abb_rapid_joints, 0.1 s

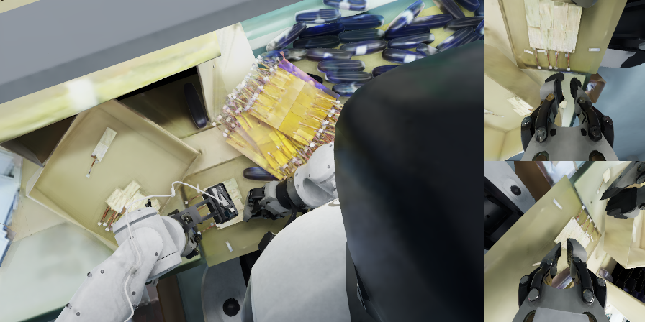R joints -52 -57 5 -110 -108 -37 20, 186 93 33, 0 68 -73, 61 58 54, 9. L joints 94 -27 -57 -132 58 -29 -63, 185 212 60, 4 -23 -97, -99 -15 -1, 12. Camera 121 130 1076, 16 -6 -99, -34 -94 0
T_ROB_R: MoveAbsJ [-52.3,-57.0,4.6,-110.0,-108.2,-36.9,19.9], vmax, fine, tool0;
T_ROB_R: g_MoveTo 9.1;
T_ROB_L: MoveAbsJ [93.9,-27.3,-56.8,-132.4,58.4,-29.1,-62.6], vmax, fine, tool0;
T_ROB_L: g_MoveTo 11.7;

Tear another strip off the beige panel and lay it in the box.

T_ROB_R: g_MoveTo 9.3;
T_ROB_L: MoveAbsJ [93.6,-29.1,-55.4,-131.1,60.3,-29.6,-62.7], vmax, fine, tool0;
